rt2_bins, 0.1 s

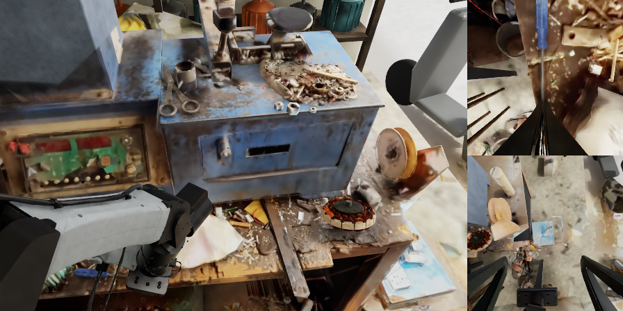R 270 -444 306, 48 -1 -88, -2 -100 0, 98. L 228 301 17, 13 34 -93, 97 -23 5, 3. Camera -61 175 634, 69 -10 -72, -14 -99 1

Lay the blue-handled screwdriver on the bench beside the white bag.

0 128 128 128 128 128 128 0 128 128 128 128 128 128 255
